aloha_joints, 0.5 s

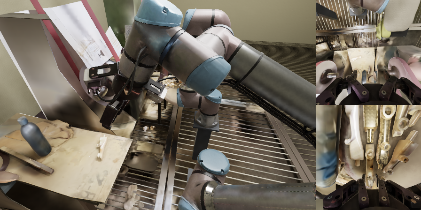R joints 4 -77 123 -128 -68 -108, 265 -649 43, 38 14 -91, -35 94 0, 36. L joints 73 -131 108 -93 -82 -12, 327 314 446, 47 1 -88, 2 100 2, 87. Camera 112 627 768, 20 -76 -62, -97 -24 -1
[1.279, -2.289, 1.892, -1.631, -1.424, -0.215, 1.00, 0.066, -1.345, 2.146, -2.241, -1.180, -1.876, 0.41]

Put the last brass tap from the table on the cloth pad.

[1.279, -2.289, 1.892, -1.631, -1.424, -0.215, 1.00, 0.173, -1.736, 2.394, -2.252, -1.225, -1.485, 0.41]
